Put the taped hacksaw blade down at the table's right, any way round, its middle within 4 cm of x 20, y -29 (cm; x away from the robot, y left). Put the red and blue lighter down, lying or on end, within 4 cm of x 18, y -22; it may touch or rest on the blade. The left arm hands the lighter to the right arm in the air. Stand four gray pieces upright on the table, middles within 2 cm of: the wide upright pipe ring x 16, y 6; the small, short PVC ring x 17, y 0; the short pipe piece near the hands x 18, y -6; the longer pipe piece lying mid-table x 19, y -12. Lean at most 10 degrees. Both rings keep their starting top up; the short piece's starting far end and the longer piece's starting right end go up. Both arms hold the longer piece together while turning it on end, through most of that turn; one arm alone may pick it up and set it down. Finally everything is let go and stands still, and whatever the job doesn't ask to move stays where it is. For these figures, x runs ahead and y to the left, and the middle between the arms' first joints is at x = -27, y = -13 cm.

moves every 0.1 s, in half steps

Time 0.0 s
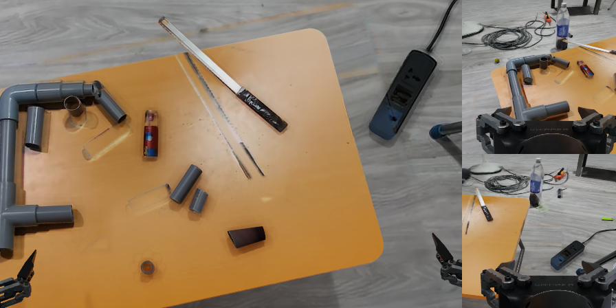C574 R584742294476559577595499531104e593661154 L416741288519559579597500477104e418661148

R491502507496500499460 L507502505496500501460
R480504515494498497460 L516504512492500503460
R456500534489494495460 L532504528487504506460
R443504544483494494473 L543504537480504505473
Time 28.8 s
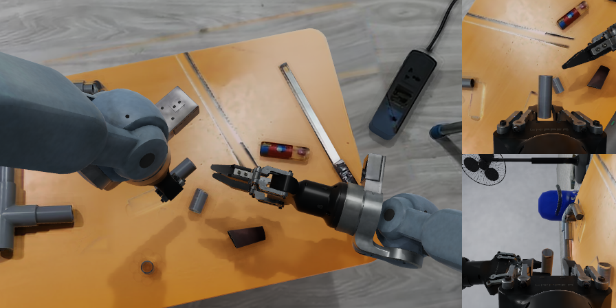C574 R492740311404500527500600500047e610670257 L476743308507600506570500428023e422592292

R496502497
R498500498
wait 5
R490502499
R482502500
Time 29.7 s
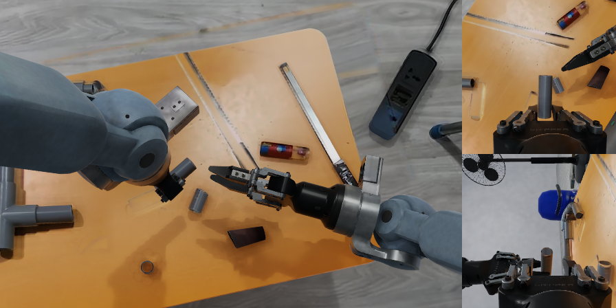C574 R491741311404500527500600499047e609671257 L476743308507600506570500428023e422592292

R470500504
R467500508
R469500508
R481500507
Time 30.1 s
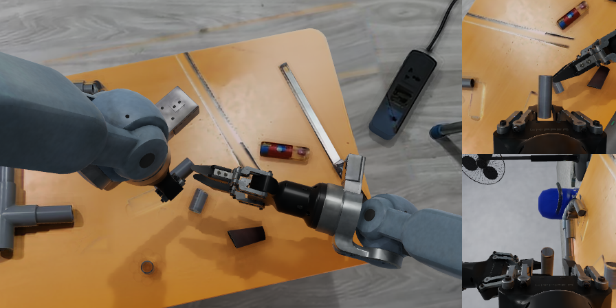C574 R484741312404500527499600499047e606673258 L476743308507600506570500428023e422592292

R487500508
R487500508
R485498508
R487500508
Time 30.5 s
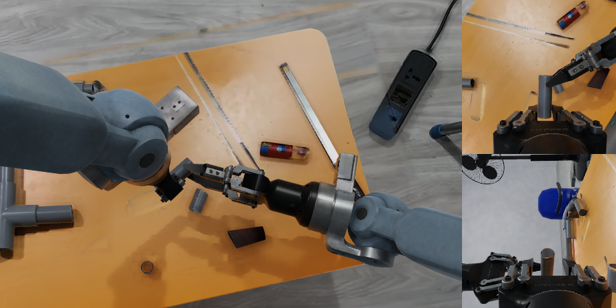C574 R482741312404500527499600499047e604674258 L476743308507600506570500428023e422592292

R487500508
R489500507
R491500507
R497500506502500498460
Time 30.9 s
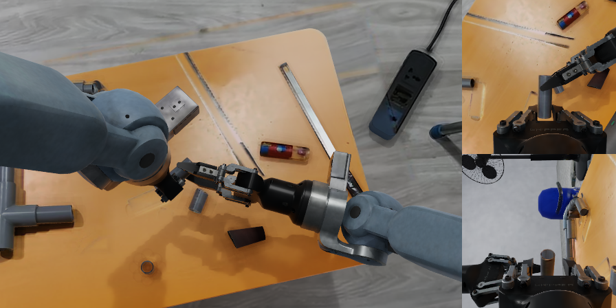C574 R479741313404500527500600499042e603675259 L476743308507600506570500428023e422592292

R499500506502500498460
R501498504502500500463e501504492
R500498502500500500479e501506492
R500500502500502500479
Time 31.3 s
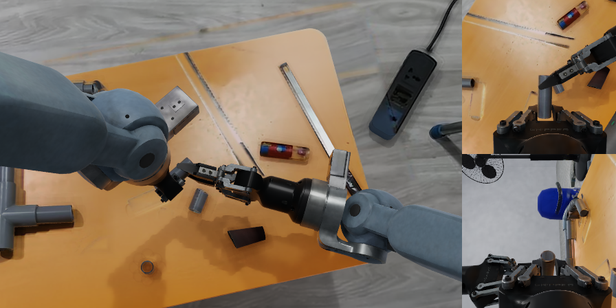C574 R479741313404500527500600499021e603675258 L476743308507600506570500428023e422592292

R500500502500502500479
hold
hold
hold
R500498500
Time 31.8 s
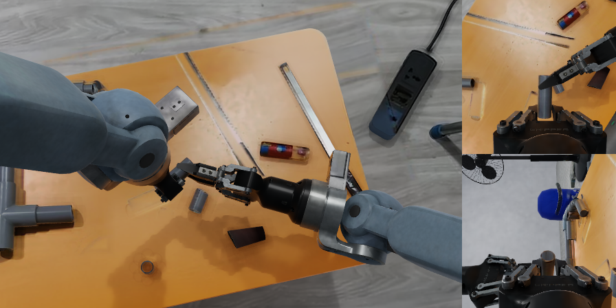C574 R479741313404500527500600499021e603675258 L475743308507600506570500428023e422592292

R502498504505500495490 L502500504505500495490
R505496505511500491490 L505502505511500489490
R507494507518498482490 L509502507518498482490
R509492507523498475490 L511500507521498477490
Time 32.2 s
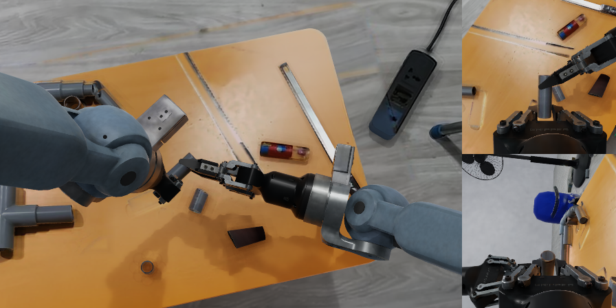C574 R480740315404505528507599507022e606673258 L477743310514598514570500428023e418593291

R509490505525498475490 L511500507523500475490
R508492503525498475490 L511502505523500475490
R508492501525498475490 L511502505523500475490e440542475
R508492503525498473490 L511502507523500475490e444548473
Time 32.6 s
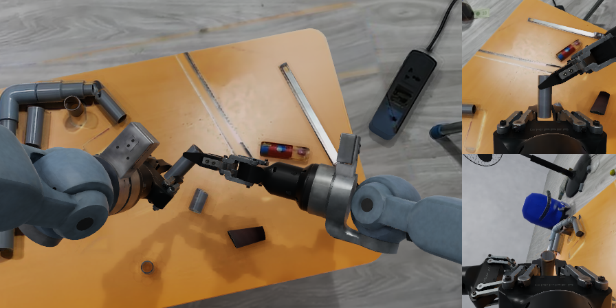C574 R482738317407519531528592527021e612665260 L480743313534588533569501428023e405600286

R508494503523498473490 L511502507523498473490
R509494505523498475490e522480495 L513502506523498475490
R509494505525500475490e519484493 L513502508523498475490
R511494507525500475490 L513500510523500475490
